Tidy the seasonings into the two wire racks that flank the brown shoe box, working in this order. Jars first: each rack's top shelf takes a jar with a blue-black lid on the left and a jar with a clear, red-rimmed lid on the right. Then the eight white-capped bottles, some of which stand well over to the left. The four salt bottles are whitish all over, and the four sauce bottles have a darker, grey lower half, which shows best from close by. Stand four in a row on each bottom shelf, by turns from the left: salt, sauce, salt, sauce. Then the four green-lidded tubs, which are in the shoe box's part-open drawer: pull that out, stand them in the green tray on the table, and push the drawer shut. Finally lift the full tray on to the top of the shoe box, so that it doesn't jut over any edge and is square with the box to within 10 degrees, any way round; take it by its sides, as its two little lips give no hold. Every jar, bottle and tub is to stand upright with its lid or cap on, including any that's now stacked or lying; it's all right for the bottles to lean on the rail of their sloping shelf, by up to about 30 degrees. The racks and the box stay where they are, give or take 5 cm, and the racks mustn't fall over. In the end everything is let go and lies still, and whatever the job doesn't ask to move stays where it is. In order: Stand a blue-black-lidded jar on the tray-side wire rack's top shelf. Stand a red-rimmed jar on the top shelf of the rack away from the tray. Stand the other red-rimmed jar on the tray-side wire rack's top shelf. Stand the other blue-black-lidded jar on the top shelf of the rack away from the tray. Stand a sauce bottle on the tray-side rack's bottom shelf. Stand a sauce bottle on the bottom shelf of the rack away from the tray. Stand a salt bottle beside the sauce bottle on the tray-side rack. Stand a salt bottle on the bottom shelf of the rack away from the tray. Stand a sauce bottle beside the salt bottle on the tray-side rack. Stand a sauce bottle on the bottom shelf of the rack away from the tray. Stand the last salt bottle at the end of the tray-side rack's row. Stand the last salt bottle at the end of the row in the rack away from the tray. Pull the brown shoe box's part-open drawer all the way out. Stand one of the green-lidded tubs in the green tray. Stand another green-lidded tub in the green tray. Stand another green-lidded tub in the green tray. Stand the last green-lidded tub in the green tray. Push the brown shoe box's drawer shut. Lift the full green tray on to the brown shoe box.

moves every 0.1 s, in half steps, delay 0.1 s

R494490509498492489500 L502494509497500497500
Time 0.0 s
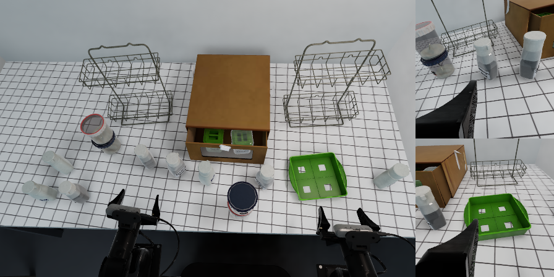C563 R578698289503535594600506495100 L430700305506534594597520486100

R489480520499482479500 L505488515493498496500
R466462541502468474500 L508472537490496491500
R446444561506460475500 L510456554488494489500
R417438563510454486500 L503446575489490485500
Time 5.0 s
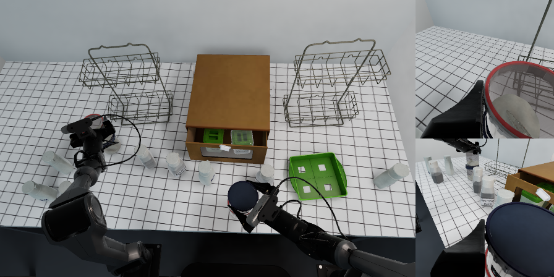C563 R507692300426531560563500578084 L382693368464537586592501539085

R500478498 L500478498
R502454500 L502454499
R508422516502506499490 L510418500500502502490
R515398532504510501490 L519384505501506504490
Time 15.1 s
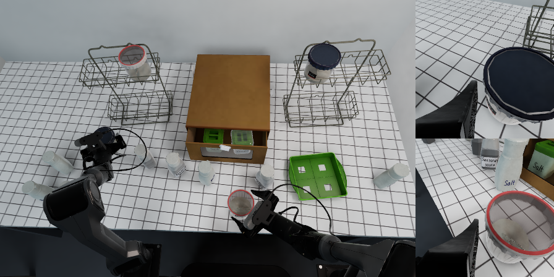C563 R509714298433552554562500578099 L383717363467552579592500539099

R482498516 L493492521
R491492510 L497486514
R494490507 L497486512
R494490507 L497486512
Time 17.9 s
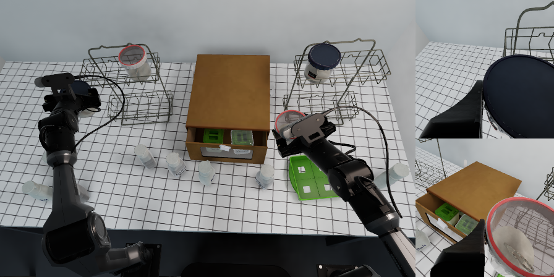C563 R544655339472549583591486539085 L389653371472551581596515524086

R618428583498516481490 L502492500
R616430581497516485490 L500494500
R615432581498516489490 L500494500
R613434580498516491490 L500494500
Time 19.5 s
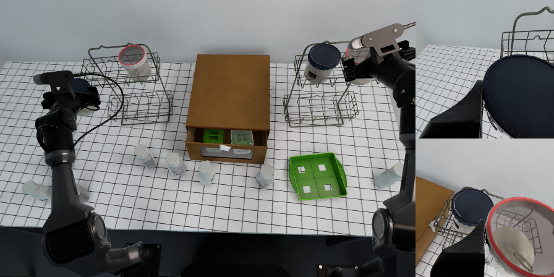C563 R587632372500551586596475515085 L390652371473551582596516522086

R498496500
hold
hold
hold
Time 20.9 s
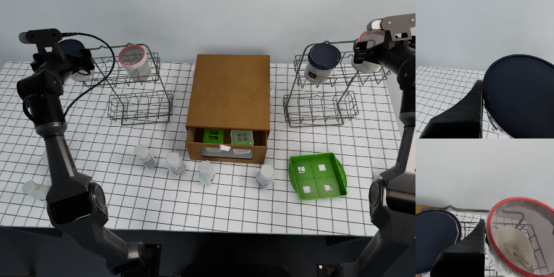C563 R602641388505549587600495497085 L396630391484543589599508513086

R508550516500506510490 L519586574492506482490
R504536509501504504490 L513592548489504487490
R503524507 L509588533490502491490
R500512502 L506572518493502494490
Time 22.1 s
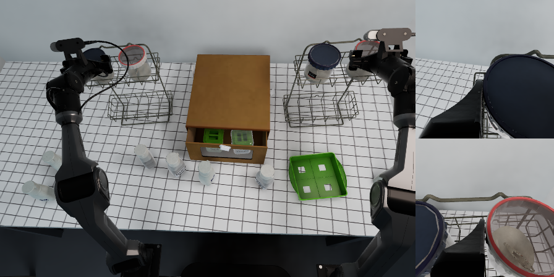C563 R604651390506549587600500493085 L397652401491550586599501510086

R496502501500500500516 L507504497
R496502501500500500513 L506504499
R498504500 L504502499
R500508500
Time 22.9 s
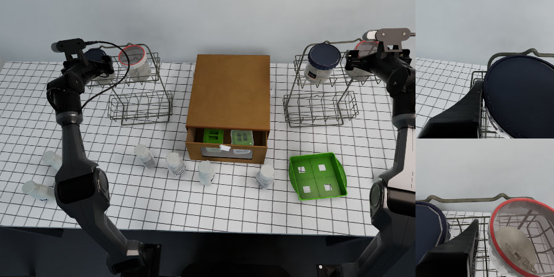C563 R603651390505549587600500494099 L398651401491549587600501510098

L500506500
L500512502
L500512502
L500512502
R499486485 L500512502
R499474469 L500512500
R497460452 L501498486
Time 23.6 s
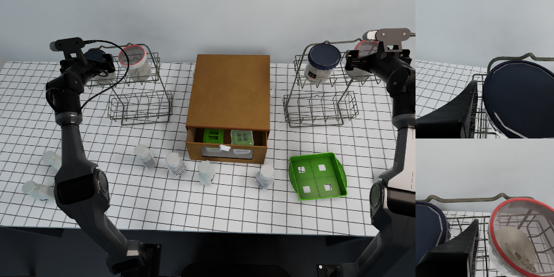C563 R603650389505549587600500494099 L398651401491548587600501510099

R499452442 L503484472
R493460433496500499500 L502468455
R486470427 L505452444
R464498416493500496500 L508456432500498500500
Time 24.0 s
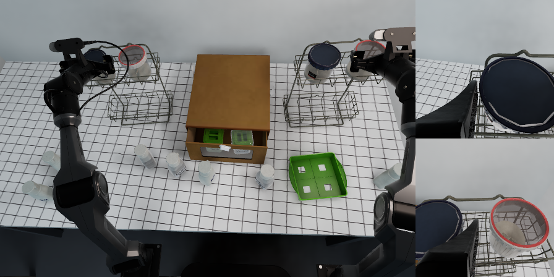C563 R600642379505549587600500494099 L400647396492550586600501509099

R448518408493498494500 L508470424498494501500
R426544404496496491500 L514500413497492503500
R413556406500492490500 L520522408496490507500
R407570406504488491500 L526546407500488508500
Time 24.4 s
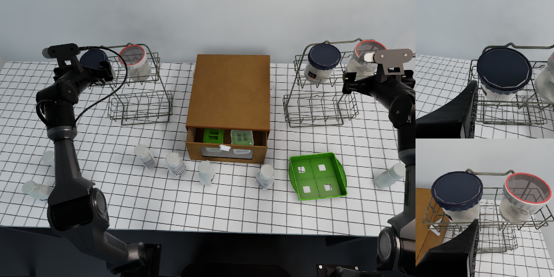C563 R589648362505553585600495497099 L403646383489552585599502511099

R407578408506486491500 L532558409504490509500
R406582410510480494500 L534572409508494508500
R406584412511478496500 L536580410510498509500
R408586412514474501500 L538588410513500505500
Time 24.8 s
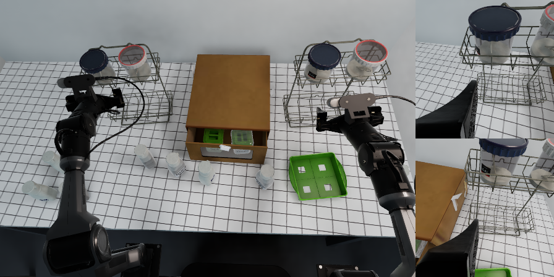C563 R575661348500551586600492505099 L408657369484552584599506515099

R408586412515472506500 L538592408514504501500
R408588410515468508471 L539598406517506498471
R406586410514466510471 L541600405517508496471
R411586409514464511484 L543600405519510496483
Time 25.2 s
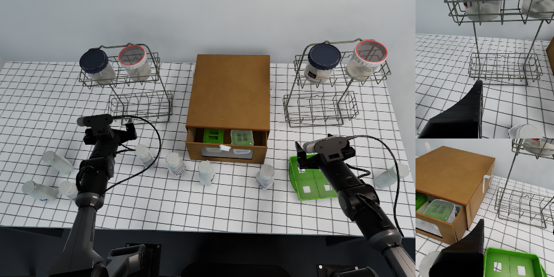C563 R557679329481546587597493525072 L416677350486547587599506512072

R413584407513464513500 L542598407518510494500
R423572416511466515500 L538586417518510494500
R434560425509468512500 L534574426515510495500
R450542441507476512500 L526552442513510497500
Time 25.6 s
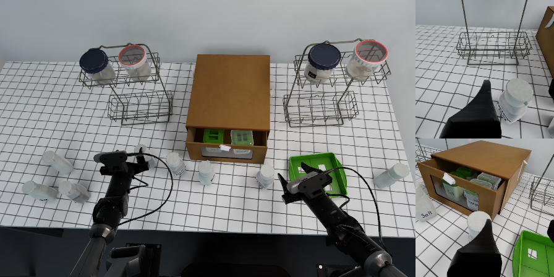C563 R544693314461540583590498544070 L422695335492542590600502508070

R460536453504478507500 L521538454511508496500
R477522474503488505500 L514516475509506498500
R490512489 L507504487506502499500
R497506497 L505496495
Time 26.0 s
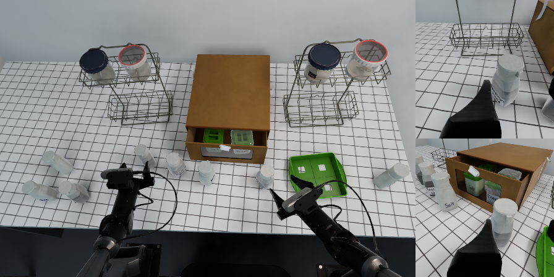C563 R539697309452537580586500551070 L424700330495540592600501505070

R500504500 L503496497
R500506498 L501498496
R500506498 L501498496
R500506500
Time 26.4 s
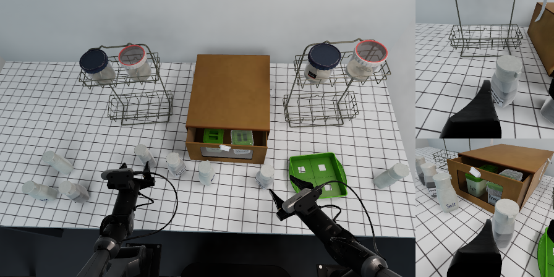C563 R539697308452536580585500552070 L425699330495538592600501505070

hold
hold
hold
hold
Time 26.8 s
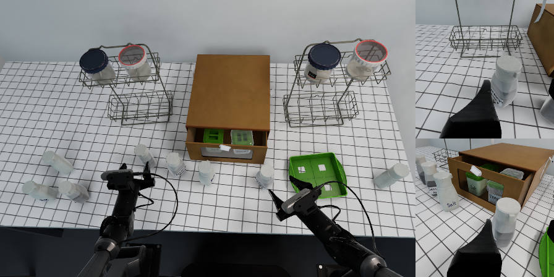C563 R539697308451536580585500552070 L425699330496538592600501505070

R494508515 L499506512
R485518527 L498514524
R475522543 L499520539
R469520554 L499524547500502500500
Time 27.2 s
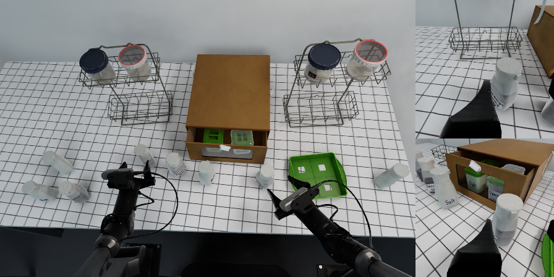C563 R537702311452539579586501552070 L425701332496537593600501504070

R463514559 L499522555
R464516557 L501520558
R467514554 L501518556
R470514550 L499520555
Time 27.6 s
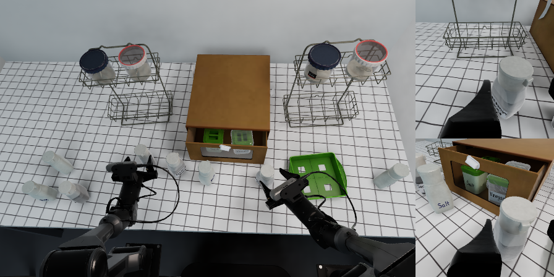C563 R532707320452539579586501551070 L425705340497538592600500504070

R478504534 L498520551
R487496520 L499520547
R492492508 L498512533
R494492507 L499506520
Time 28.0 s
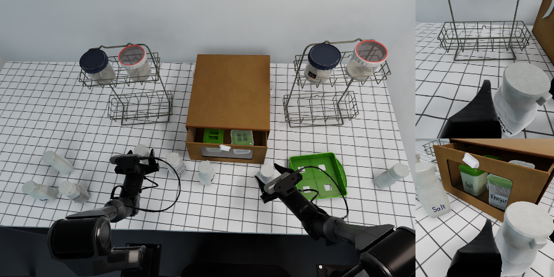C563 R530708323452538579586501551070 L425708346497538593600500503070

R495492505 L500504510
R495490505 L500504508
R495492505502498500460 L498502508
R497494503502500500460 L498502508
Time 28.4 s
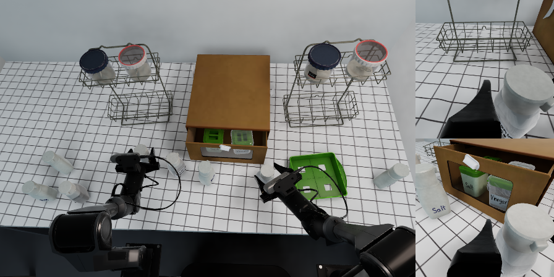C563 R530708324452537579586500552055 L425708347497537593600500503070

R498496501500500500460 L499502506
R500500500500500498460 L500504502
R500500500500500500460
R500498500500500500460
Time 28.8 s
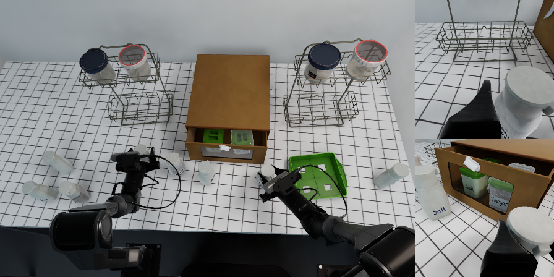C563 R530707324452537579585500552041 L425709348497538593600500503070

L500500500500500500460
L500498500500500500460
L500500500500500500460
L500500500500500500460
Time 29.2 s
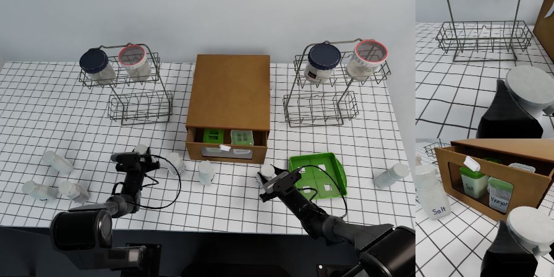C563 R530707324452537579585500552041 L425709348497538593600500503040

L500500500500500500460
L500500500500500500460
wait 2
R502476500
R502454500
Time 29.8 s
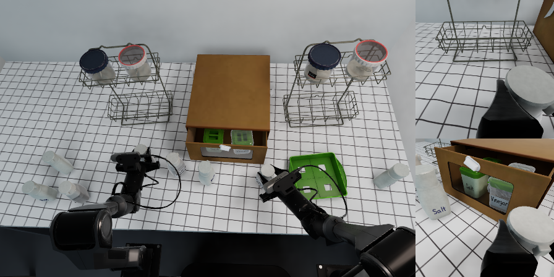C563 R530707324452538579585500552041 L425709348497538593600501503040

R514432510502504500490 L500480500
R529420517502506500490 L500462500
R565422536504516501490 L504436511
R595426549506524501490 L507414522506500499490
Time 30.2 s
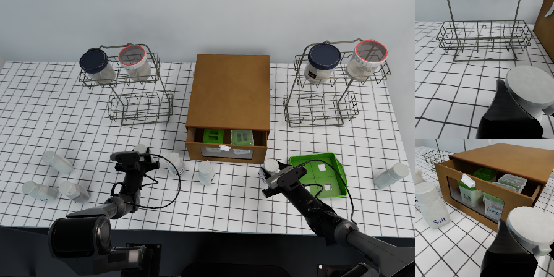C563 R534695326455537582588500548041 L425706348496540592600501504040

R623438562508530502490 L517400551510502500490
R638448570510532502490 L526392574514502501490
R643456573510530502490 L532398598516502502490
R645462575510528502490 L538408610518500502490
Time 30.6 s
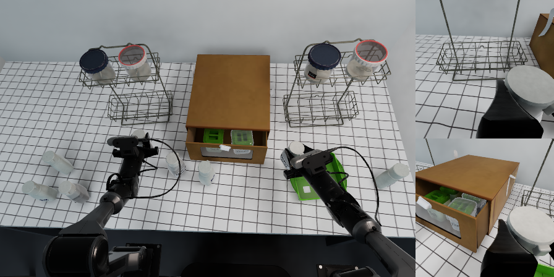C563 R557686337472533590595499530041 L428690359497534594600501503040

R642466577507524504490 L532436606514500501490
R642468579509522506490 L528456597510500500490
R637470582508518508490 L521472577506500499490
R633474583506516508490 L518480562
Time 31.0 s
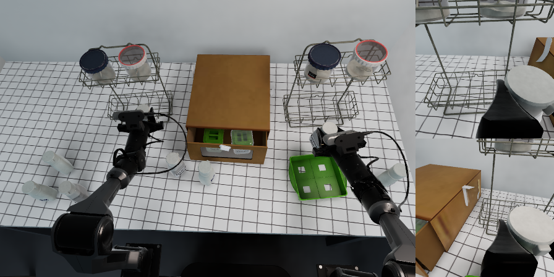C563 R581682351486530594599501514041 L433683376497529596600502503040

R615480581506512508490 L510486535
R597486576505510505490 L507488516
R569492564505506503490 L503486505
R551496553 L503486503
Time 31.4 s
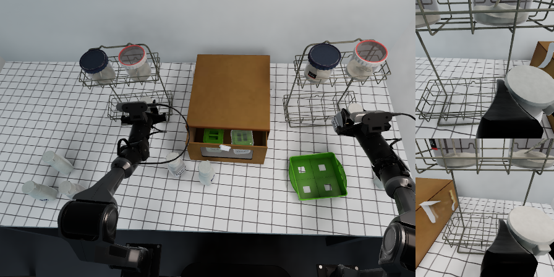C563 R599680363493528596600503506041 L434683380497529596600502503040

R528498531 L503486503
R513498515 L501486502
R503496505 L501488502
R501494502 L502490500
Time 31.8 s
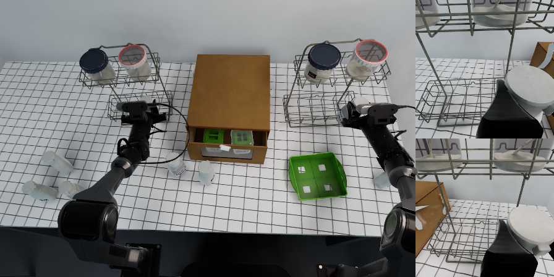C563 R602681367494528596600503505041 L434683380497529596600502503040

R501494502 L500492500
R501494502 L500492500
R501494502 L500494500
L500494500
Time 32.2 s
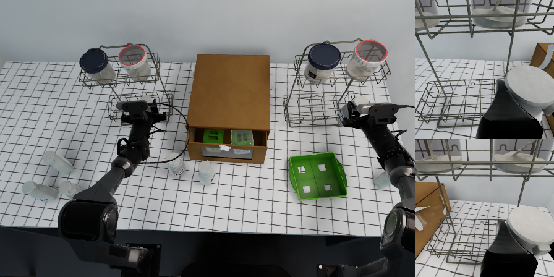C563 R602680367493527596600504506041 L434682381497528596600502503040

L500494498
L500496500
L500496500
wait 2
R516502520500504500490 L505498524504498501490
R532506540500506502490 L511500548
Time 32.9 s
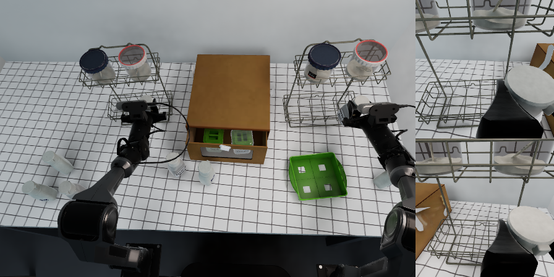C563 R603680368493526596600504507041 L434681381497527596600502503040

R542512567500508500490 L515510575
R546518583499510498490 L514526590
R538532575497508495490 L512544581
R526544564495508495490 L509558566494500499490
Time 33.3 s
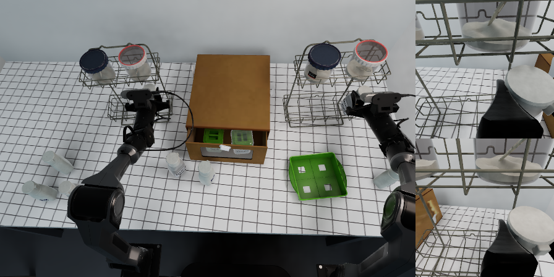C563 R610682380496525597600503503041 L437681395496524597600502503040

R515554543493506496490 L509570541490500498490
R507558530493504494490 L506572526491500496490
R503552513495502497490 L505564512493500496490
R500542502 L503552503
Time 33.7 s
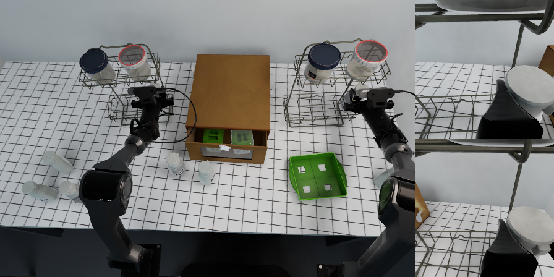C563 R612691386498528596600501502041 L438691400497529596600500503040

R497532497 L502544499
R493530494 L501544494
R493522494 L499540494
R493514496 L499534494
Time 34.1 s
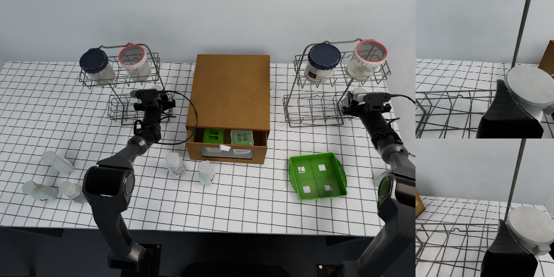C563 R613695386499529596600500501041 L438694400497528596600500504040

R493506496 L499526496
R493504496 L499524496
R493504496 L499524496
R493504496 L499524496
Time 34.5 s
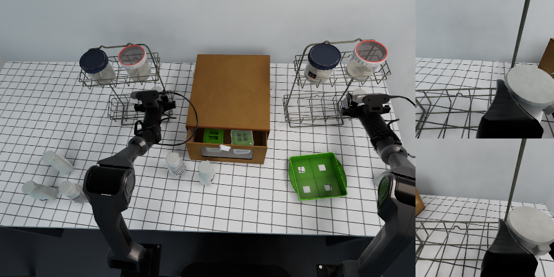C563 R613696386499529596600500501041 L438695400497528596600500503040

R494502499500500500514 L501520496498500501514
R494500499500500500514 L500514498498500501514
R494500499498500500511 L500504500500500500512
R496504499 L500508498
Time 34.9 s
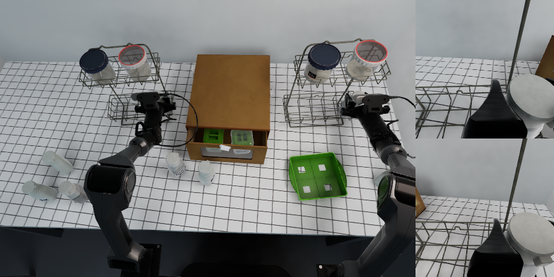C563 R612695386499527596600500501053 L438696399496528596600500504053

R499508498 L500510498
R502510499 L500510498
R503510497 L500508498
R502508499 L500508498
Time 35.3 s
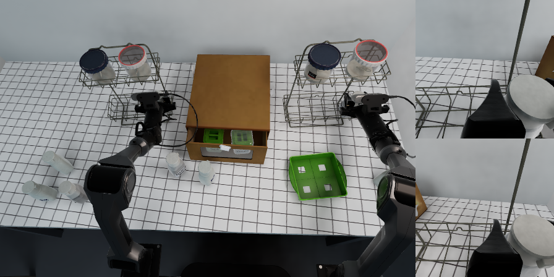C563 R611696386499528596600500501053 L438696399496528596600500504053

R502506499 L500508498
R500494482 L501496480
R501482463 L501484459
R499470444 L498466440
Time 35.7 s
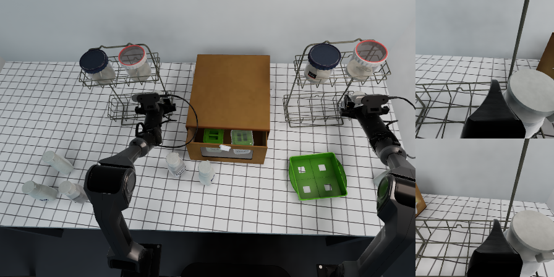C563 R611696383499530595600500501053 L438698397497530595600501503053

R503460435 L496450431500498500500
R484460428504498499500 L472452419498490500500
R466460428506494499500 L449460412494484499500
R425470425509488498500 L408476402490474498500
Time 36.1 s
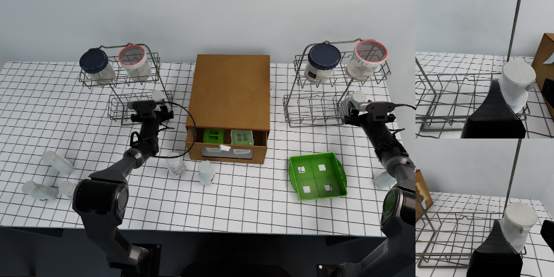C563 R608690371499531595600500501053 L435692384494531595600500506053

R397474424511484496500 L378486399489464495500
R367480429512480493500 L348498402487454495500
R353484436514476493500 L341504407487450493500
R347488441516474492500 L338508410489448493500
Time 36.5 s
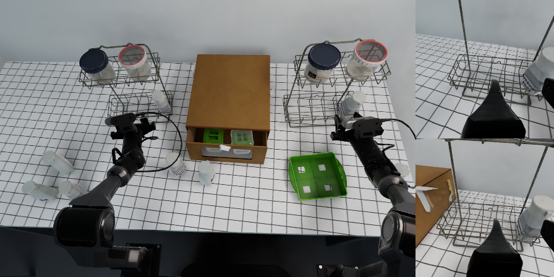C563 R589688358489528595599497512053 L414691368474538589596499529053

R347490443516472493500 L338510412489448493500
R349492444516470493500 L338510412491446494517
R349492442514470493500 L340512411491446494517
R350494440514468493500 L343510409491446494508
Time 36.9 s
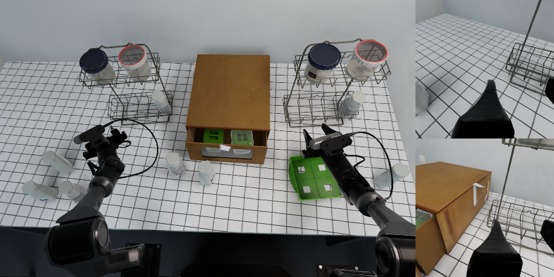C563 R562689348473524593595491530053 L386694354449544574582499557069

R350494438514466493500 L345510408491446494500
R353498436512464495500 L361508418493452494500
R354502432509464496500 L377504430497456495500
R354508432504464501516 L405502449499468498500
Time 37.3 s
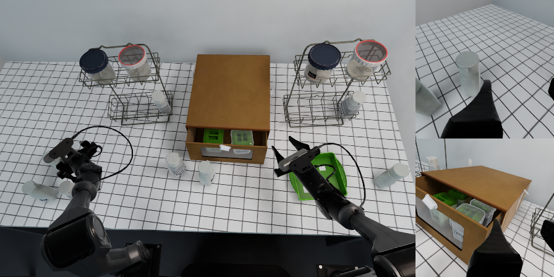C563 R536690336454522586586486550053 L363696339432549554562500578069

R356514431501466506516 L425502462499476498500
R359524434494468509508 L456498479498486500500
R361532434489470512500 L477494493500492500500
R376530444489474512500 L490494500
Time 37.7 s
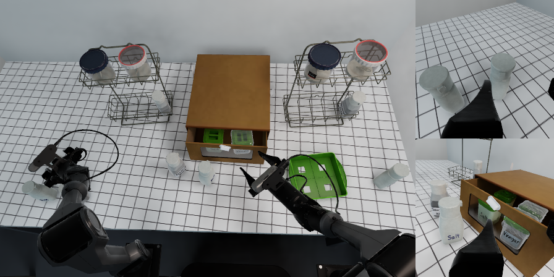C563 R512695323436524573573490567069 L355697334427550546554501584069

R390524453490478514500 L491494502
R415516468491486512500 L491492502
R433510478493490511500 L491492502
R461502491496496509500 L494492501
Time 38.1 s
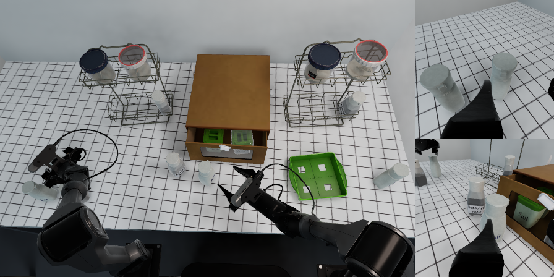C563 R496700315427526563565498576069 L354697334427550546553500585069

R481498502499500506500 L496496501
R492492506501502506500
R496492509503502505500
R496492509
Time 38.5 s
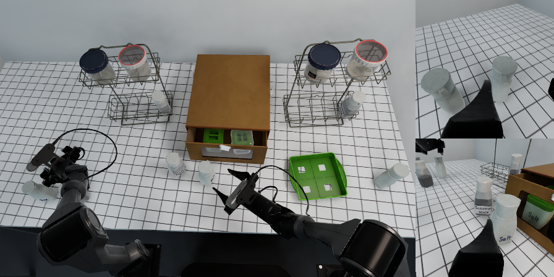C563 R494700314426526562564499577069 L354696334426550546553500585069

R494492509
R496494507
R499496504
hold
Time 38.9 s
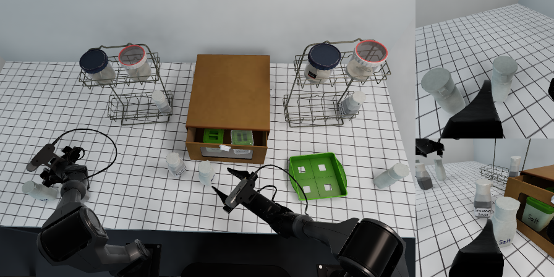C563 R494699315426524563565500576069 L354696334426550546553500585069

hold
hold
hold
R484508515 L484512508
R469514528 L467526517
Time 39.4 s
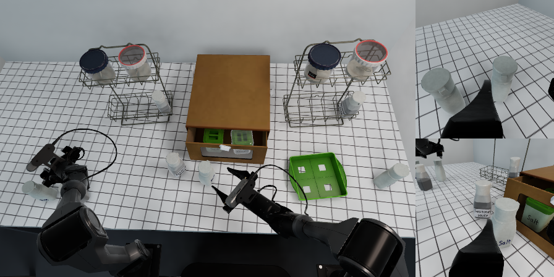C563 R493700316426524563565500576069 L353697334426550546553500585069

R454520538 L453538524
R449524543 L448540529
R451526542 L450538529
R454526538 L452532530
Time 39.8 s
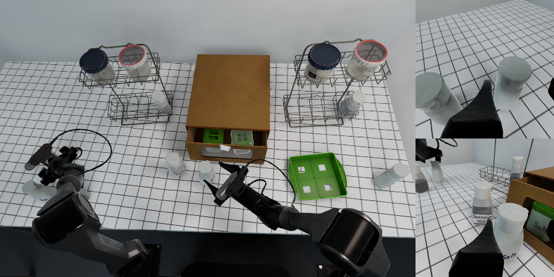C563 R485703323426522563565500576069 L345705338427551545553501585069

R462524532 L459526527
R466524529 L463522524
R480518516 L476510515
R492514506 L488500507
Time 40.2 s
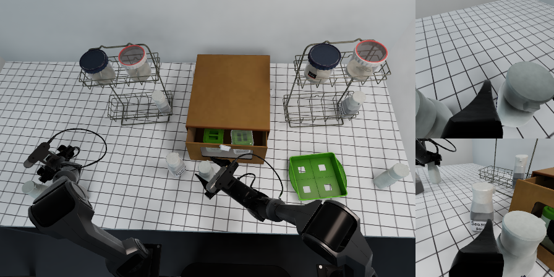C563 R479705328426522563565500576069 L339710342427552545553500585069

R500510500 L495494503
R500508498 L498494501
R500508498 L498494500
R500508498 L498494500
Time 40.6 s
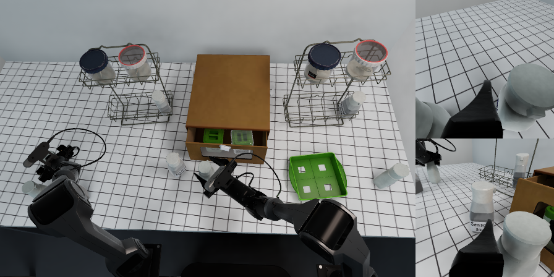C563 R479706329426522563565500576069 L339710342427551545553500585069

R500506500499500498460 L498496500501498502460
R500504500499500498460 L500498500500498500460
R500502500500500500460 L500500500500500500460
R500500500500500500460 L502500500500500500460
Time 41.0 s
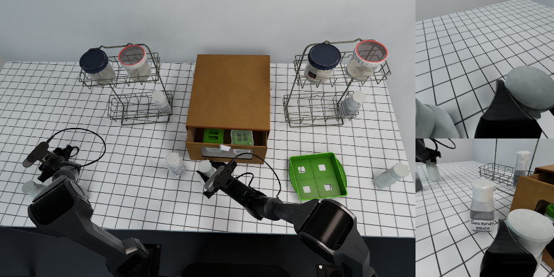C563 R479706329426523563565500576041 L338709342426550545552500585042

R500502500500500500460 L502500500500500500460
R500500500500500500460 L502502500498500500460
hold
hold
